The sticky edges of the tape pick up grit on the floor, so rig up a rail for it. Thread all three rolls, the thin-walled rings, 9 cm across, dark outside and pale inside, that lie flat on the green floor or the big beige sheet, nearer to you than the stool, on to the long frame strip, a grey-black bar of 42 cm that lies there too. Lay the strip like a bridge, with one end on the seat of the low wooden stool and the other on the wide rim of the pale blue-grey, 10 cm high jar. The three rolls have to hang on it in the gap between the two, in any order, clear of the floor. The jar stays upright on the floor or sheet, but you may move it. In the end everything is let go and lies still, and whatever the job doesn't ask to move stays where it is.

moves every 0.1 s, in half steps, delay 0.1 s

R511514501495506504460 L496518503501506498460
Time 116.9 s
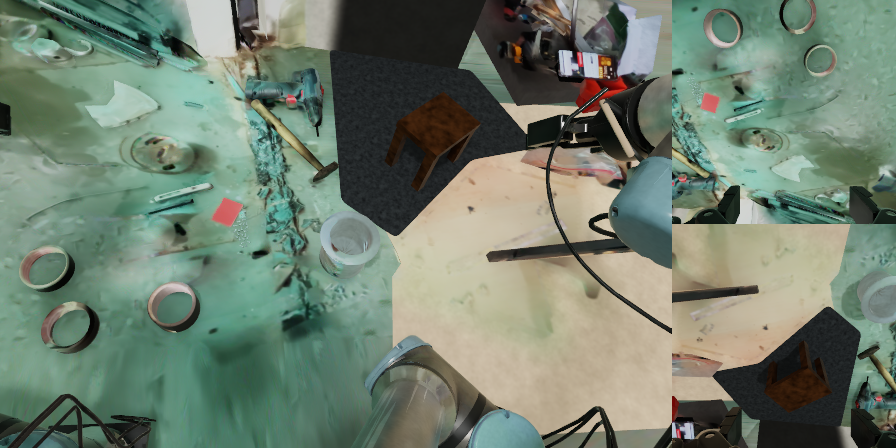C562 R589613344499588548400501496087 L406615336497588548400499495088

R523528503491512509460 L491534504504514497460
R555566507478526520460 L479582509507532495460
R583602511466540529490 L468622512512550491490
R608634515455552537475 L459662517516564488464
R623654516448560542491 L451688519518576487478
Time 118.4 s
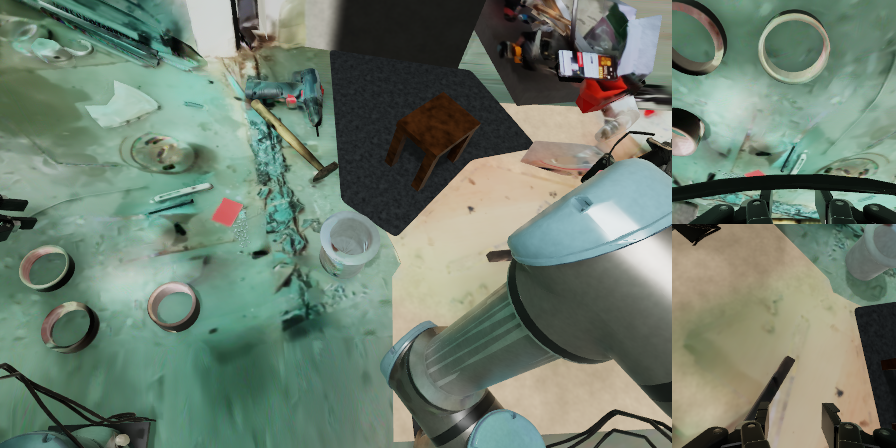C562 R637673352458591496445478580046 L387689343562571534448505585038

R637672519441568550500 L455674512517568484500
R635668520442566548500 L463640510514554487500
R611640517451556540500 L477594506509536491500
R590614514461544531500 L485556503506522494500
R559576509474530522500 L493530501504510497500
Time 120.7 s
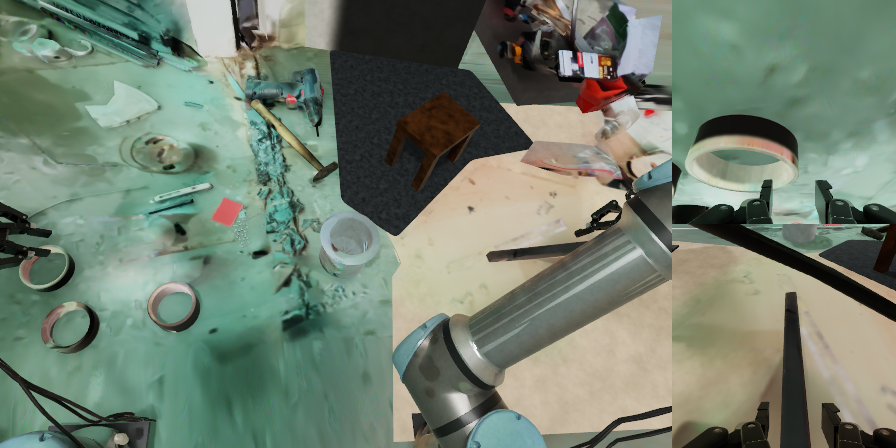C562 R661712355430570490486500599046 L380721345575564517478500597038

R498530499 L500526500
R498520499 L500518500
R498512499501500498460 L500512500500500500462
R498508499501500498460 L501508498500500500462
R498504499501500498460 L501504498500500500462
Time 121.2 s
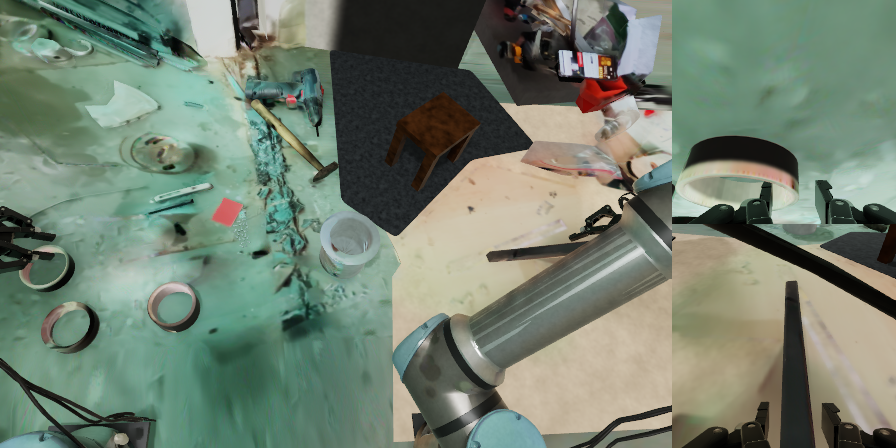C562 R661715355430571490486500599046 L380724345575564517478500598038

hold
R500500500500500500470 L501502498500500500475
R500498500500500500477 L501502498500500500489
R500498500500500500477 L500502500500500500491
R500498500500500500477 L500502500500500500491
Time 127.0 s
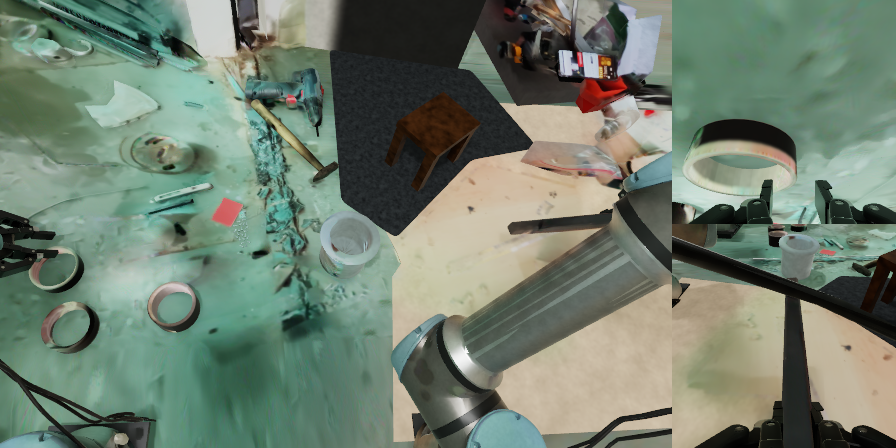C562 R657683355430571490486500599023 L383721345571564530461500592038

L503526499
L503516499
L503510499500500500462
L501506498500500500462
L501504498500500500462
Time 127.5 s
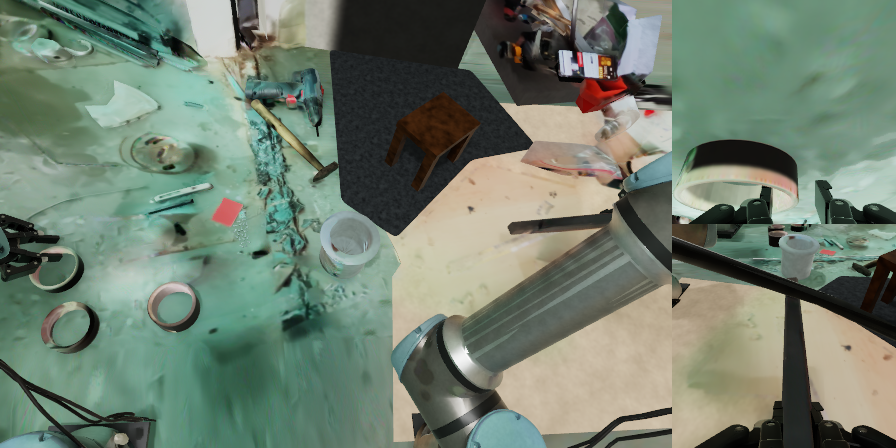C562 R657683355430571490486500599023 L383724345571564530461500592038

hold
L500502500500500500475
L500500500500500500490
L500500500500500500490
L500500500500500500490
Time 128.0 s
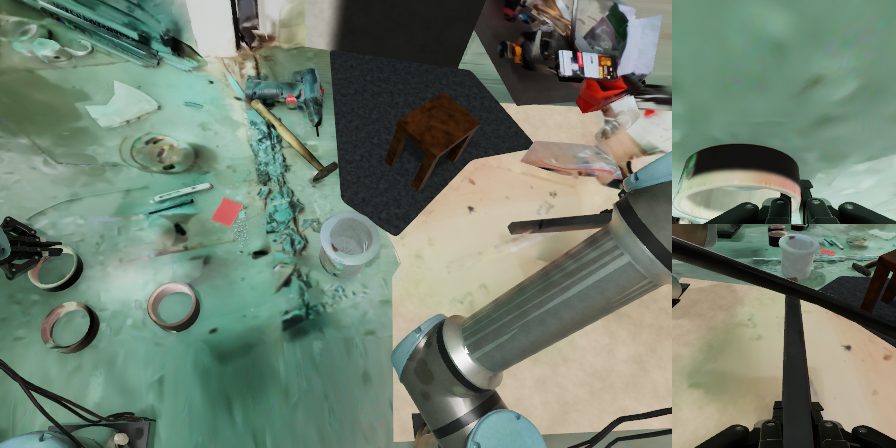C562 R657683355430571490486500599023 L383725345571564530461500592010

R497484501 L500490500
R495468502 L500478500
R480426503 L508446502497498501491
R465390506 L513414505496496503491
R422388515 L551400516487480507491
R384394522500502500490 L585396528479466509491
R344418527 L621400538470452509491
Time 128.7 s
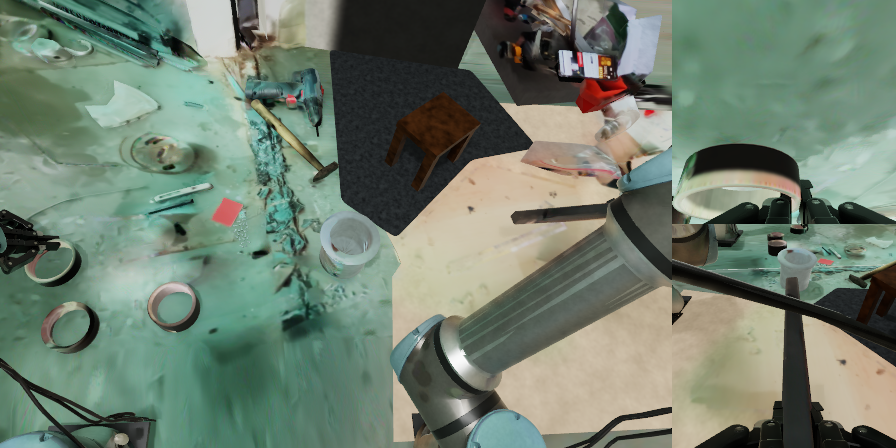C562 R651670357430571490486500599023 L387715346568566530457503590010

R316440533500504500490 L645404547467440510491
R299454535500506500490 L660408550470430502491
R289462537 L669408553473424495491
R284466538500506500490 L673408554480418482490
R282468537 L676406556487414473491
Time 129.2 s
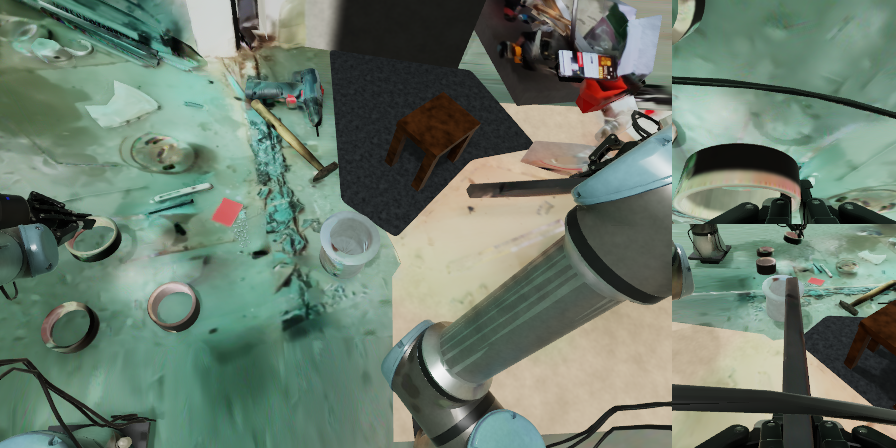C562 R623661362430571492489500599023 L409702353555574539431515571010

R281470539500506500490 L678404557491412457491
R281470536 L681402557495412445491
R281470536500506500490 L681402557498414428491
R281470536 L682402555500418416491
R281470536500506500490 L678404553500426402491
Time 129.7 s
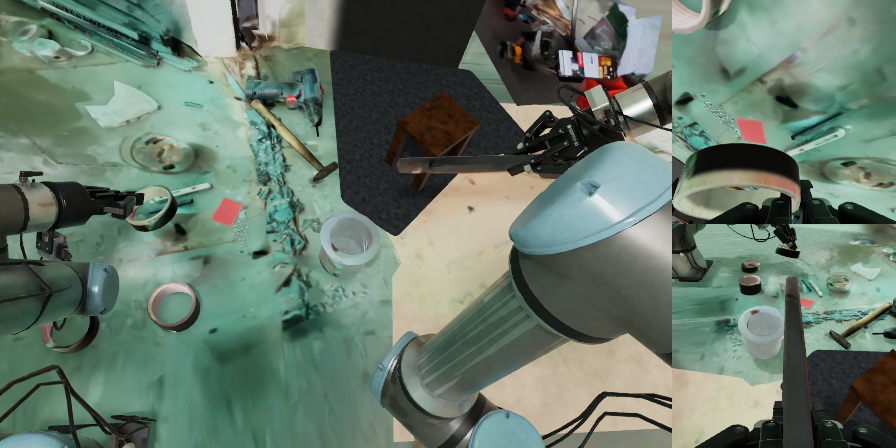C562 R590656368430571494492500600023 L433690362549565558413534536010

R280470538 L673406550500432395491
R285470536499506502490 L664410545497444387491
R289470537 L654416542495454384490
R324476528 L641422537491466382491
R356480522 L633428535488476382491
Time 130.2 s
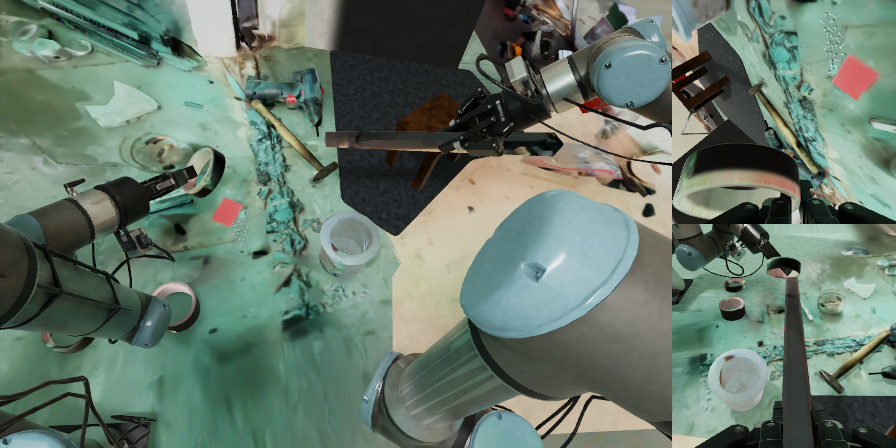C562 R558652374430571496494500600023 L458677369556536575437577510010

R404488514 L625432533487482384490
R442492507 L617438531488486387491
R469496504 L597448527491490407491
R486498501 L575460520492492425491
R493500501 L550472513495496450491
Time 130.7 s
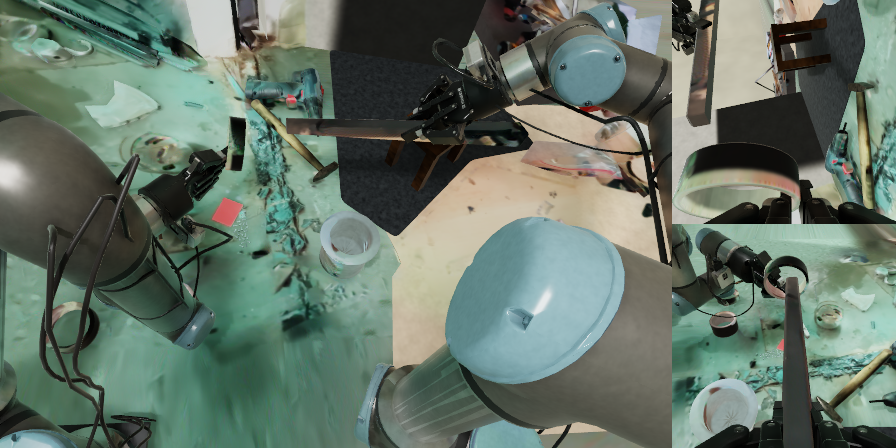C562 R547650376429571496495500600023 L475668374561507579487599502010

L530482507496498469491
L516490504498498483491
L507494504499500493491
L504496502
L501498503
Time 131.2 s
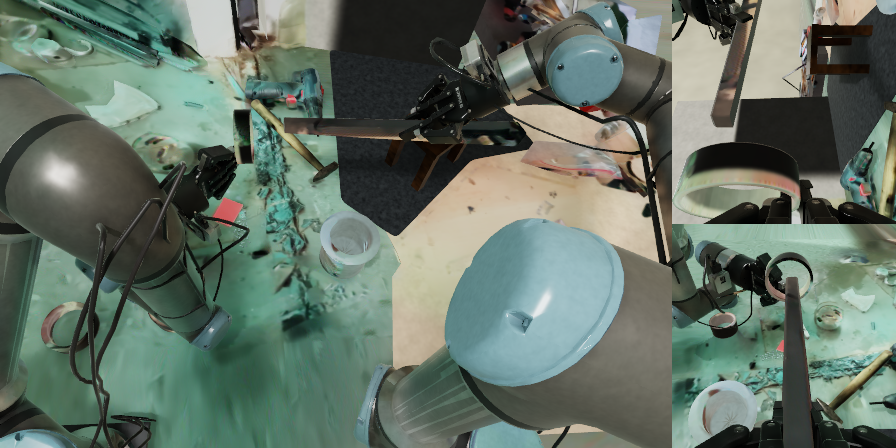C562 R546650376429571496495500600023 L478666375561500580500600500010

L502498501
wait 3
L504498500
L509498500
L520494501
L530492500
L540490501
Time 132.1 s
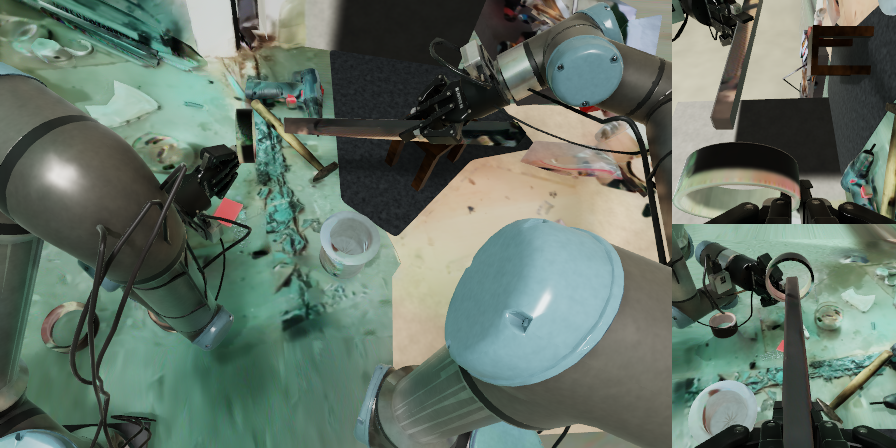C562 R546650376429571496495500600023 L480666375561500579500600500010

L547488501501500503491
L561488501
L572488500
L594490503
L610492502
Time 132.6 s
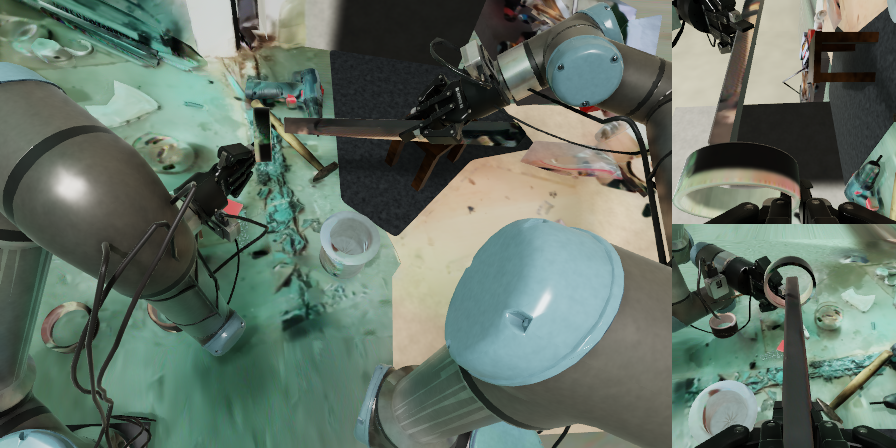C562 R546650376429571496495500600023 L489665376561501579499600500010

L625494504
L632496503
L639498504
L640500505
L640502505
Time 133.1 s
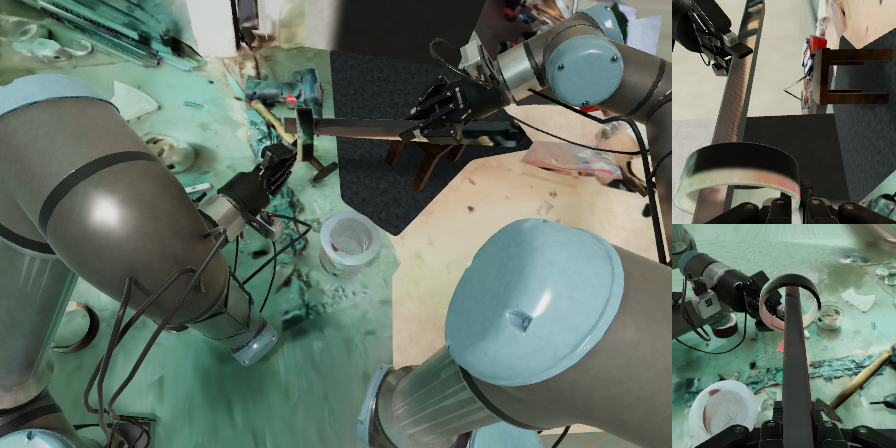C562 R546650376429571496495500600023 L508664377561500579499600501010

L640500505
L637502503
L634502504
L616506504
L601508502
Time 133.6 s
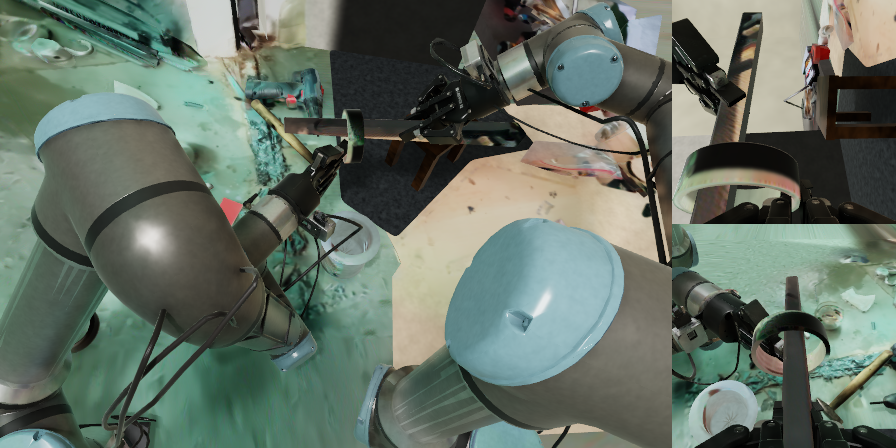C562 R546650376429571496495500600023 L529664378561500579499600501010

L574510501
L554510502
L534508500
L521506500
L510506499499498502514
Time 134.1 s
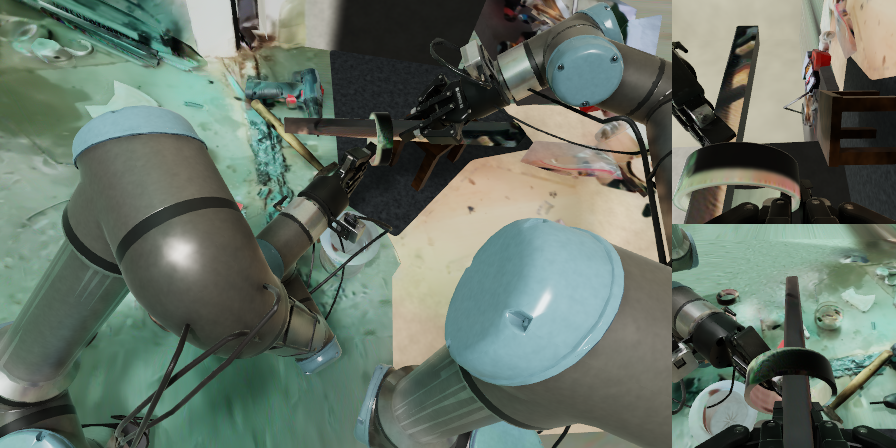C562 R546650376429571496495500600023 L538665378561500579499600501010

L505506498499500502511
L503504499499500502511
L503504499500500500511
L500502500500500500505
hold
